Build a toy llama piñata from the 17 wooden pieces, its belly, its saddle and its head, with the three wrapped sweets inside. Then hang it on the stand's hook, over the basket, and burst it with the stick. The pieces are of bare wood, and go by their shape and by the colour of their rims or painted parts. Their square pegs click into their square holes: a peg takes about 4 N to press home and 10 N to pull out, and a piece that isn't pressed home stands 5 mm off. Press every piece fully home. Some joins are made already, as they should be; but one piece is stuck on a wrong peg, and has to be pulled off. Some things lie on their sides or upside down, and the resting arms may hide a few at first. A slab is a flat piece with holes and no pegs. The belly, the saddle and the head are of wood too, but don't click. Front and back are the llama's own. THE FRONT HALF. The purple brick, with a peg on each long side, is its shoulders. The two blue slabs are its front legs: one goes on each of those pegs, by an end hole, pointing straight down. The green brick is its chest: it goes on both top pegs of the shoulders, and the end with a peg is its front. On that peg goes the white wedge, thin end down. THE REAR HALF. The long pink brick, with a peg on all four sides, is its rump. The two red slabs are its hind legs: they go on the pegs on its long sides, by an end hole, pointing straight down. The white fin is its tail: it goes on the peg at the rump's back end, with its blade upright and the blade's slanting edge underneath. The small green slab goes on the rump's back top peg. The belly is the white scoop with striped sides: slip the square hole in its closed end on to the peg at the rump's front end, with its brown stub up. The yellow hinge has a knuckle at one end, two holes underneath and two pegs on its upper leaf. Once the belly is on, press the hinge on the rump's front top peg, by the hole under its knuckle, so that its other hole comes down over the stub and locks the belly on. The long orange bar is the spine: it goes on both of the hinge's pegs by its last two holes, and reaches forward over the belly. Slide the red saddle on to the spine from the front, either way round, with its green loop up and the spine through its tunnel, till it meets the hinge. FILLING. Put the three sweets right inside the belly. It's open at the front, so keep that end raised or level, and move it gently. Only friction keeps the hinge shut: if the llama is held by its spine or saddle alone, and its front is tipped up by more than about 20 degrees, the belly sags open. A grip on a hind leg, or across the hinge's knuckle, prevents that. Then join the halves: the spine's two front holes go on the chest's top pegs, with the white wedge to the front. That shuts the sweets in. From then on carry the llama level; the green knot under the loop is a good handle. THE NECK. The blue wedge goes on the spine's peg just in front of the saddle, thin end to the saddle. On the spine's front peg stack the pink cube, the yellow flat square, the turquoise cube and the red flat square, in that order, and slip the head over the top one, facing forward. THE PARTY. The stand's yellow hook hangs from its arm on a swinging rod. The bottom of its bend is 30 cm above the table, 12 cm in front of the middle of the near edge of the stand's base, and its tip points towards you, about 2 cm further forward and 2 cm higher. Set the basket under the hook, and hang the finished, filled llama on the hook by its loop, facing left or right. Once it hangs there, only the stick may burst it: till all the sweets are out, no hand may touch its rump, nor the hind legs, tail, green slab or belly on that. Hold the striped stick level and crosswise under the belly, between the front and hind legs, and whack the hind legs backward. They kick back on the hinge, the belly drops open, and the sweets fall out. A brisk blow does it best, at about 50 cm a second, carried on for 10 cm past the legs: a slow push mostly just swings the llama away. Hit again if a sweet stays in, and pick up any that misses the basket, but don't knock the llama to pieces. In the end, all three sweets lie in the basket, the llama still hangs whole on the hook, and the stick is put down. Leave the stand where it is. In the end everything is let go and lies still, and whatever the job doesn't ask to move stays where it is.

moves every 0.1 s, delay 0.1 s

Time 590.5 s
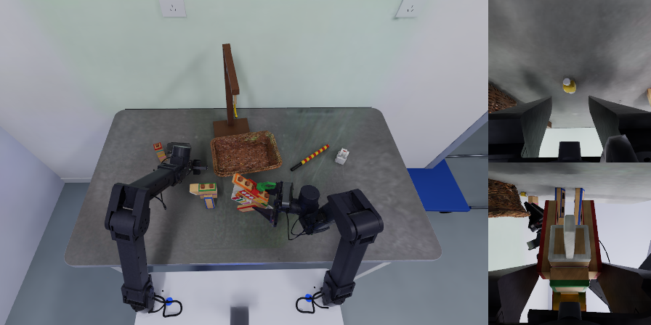C556 R510707346402503522478501402063 L441725396505576565400500508039

L496461472498499499494
L497477481
L499493491
L500502496
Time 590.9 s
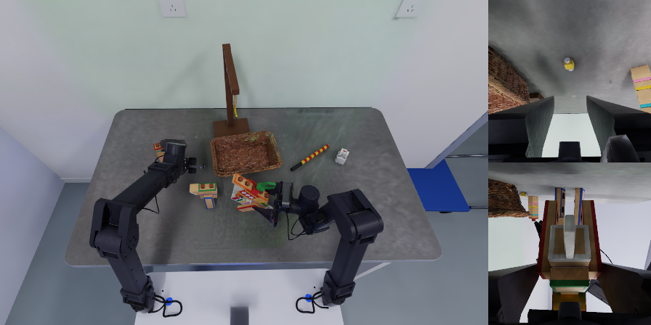C556 R510707346402503522478501402063 L441712389506576565400501508034

L499501498
hold
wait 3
L500509503
L500518507
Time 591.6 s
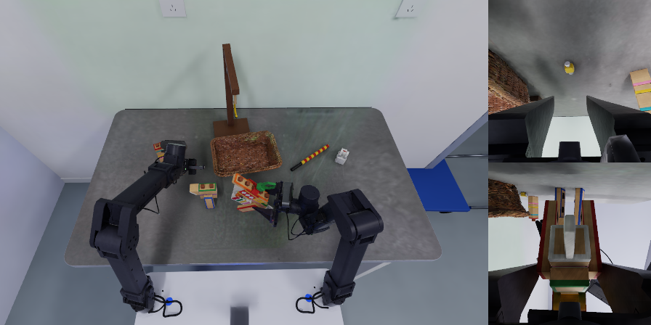C556 R510707346402503522478501402063 L440713388506577564400501508034

L501515506
L501511507
L502508510
L501509510
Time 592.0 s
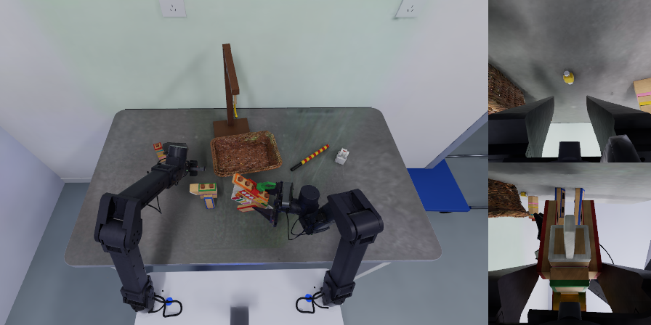C556 R510707346402503522478501402063 L440720390505577563400501507034

L501506508
L501504508
L502504507
L502504507
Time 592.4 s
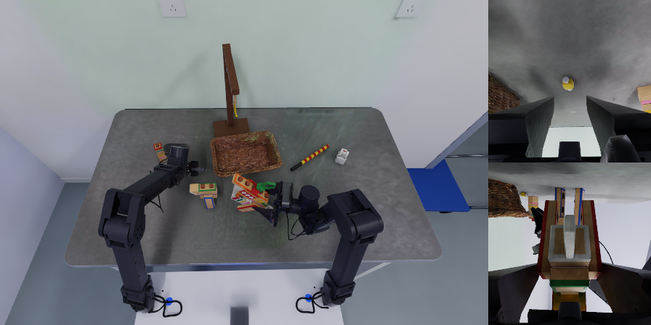C556 R510707346402503522478501402063 L440723392505577563400501507034

L502504507
L502503506
L501500504
L501498504
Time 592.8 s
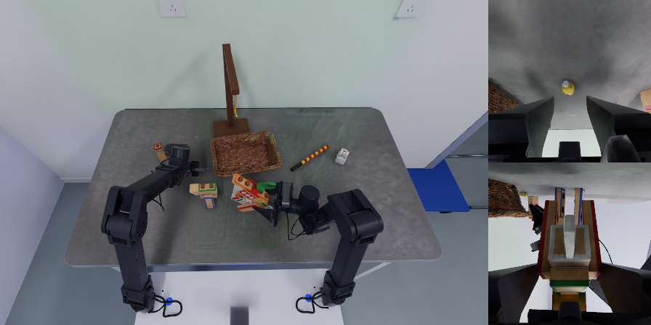C556 R510707346402503522478501402063 L441726393505578563400501507034

L501498503
L502498503
L502499502
L502499502
L502499502
L502499502
L502498502
L502498502
L501499501
L501499501
L501499501
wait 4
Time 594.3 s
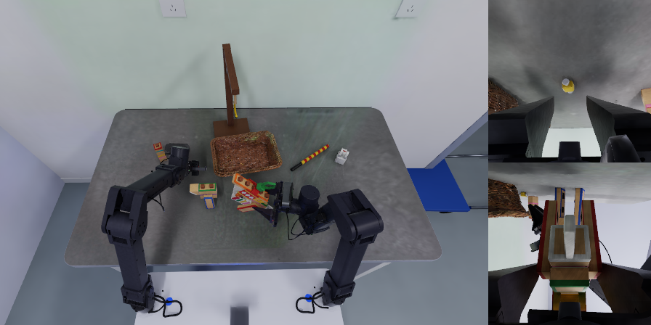C556 R510707346402503522478501402063 L441725394505577564400501507034

hold
L501506505
L501511508
L501509507
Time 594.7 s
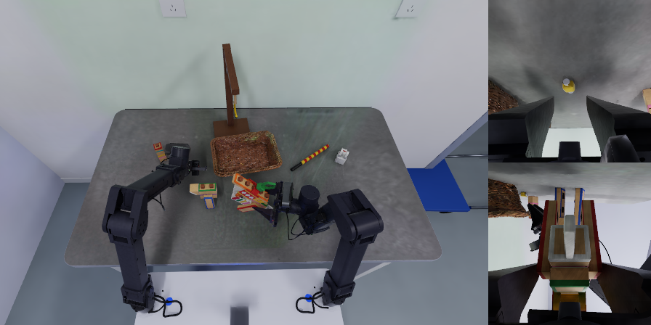C556 R510707346402503522478501402063 L441727395506577564400501507034

L501506507
L501504508
L501506507
L501506506
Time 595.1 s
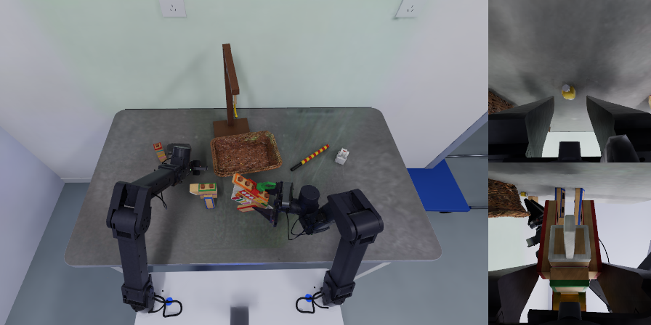C556 R510707346402503522478501402063 L441730397506577564400501507034

L501505506
L501505505
L500504504
L500503504
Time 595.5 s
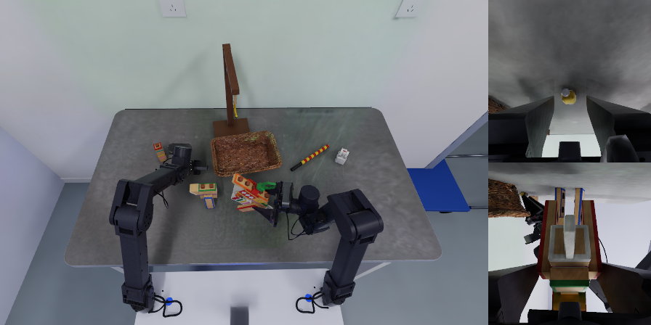C556 R510707346402503522478501402063 L441732399506577564400501507034

L500502503501500500466
L501501502501500500466
L501500501500500500481
L500501499499500500485
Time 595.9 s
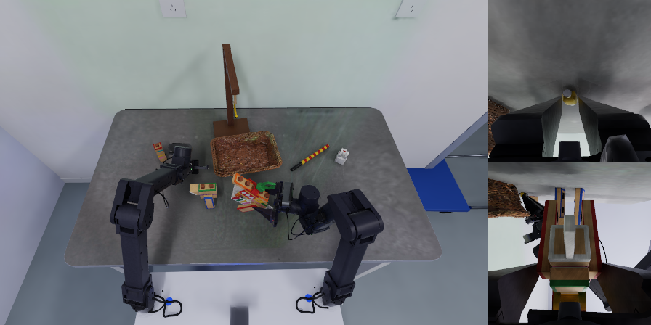C556 R510707346402503522478501402063 L441732400506576564400501507016

L500501499499500501485
L500501499500500501485
hold
hold
